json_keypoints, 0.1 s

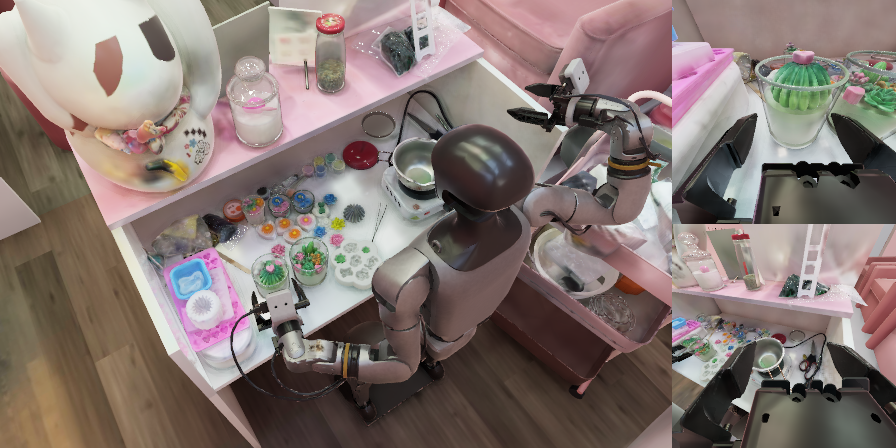R 165 -280 331, 88 36 -31, 36 -93 -5, 82. L 206 288 43, 96 -20 -22, -20 -98 1, 82. Camera -235 423 1005, 45 -30 -84, -55 -84 1
{"right": {"points": [59.3, -322.7, 368.4, 146.8, -232.5, 333.9, 183.4, -327.3, 328.8]}, "left": {"points": [91.8, 311.9, 69.3, 196.0, 237.9, 43.8, 216.8, 337.5, 42.7]}}

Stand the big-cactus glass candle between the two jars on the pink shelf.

{"left": {"points": [101.1, 309.2, 68.3, 205.0, 234.6, 43.1, 226.3, 334.2, 41.9]}}
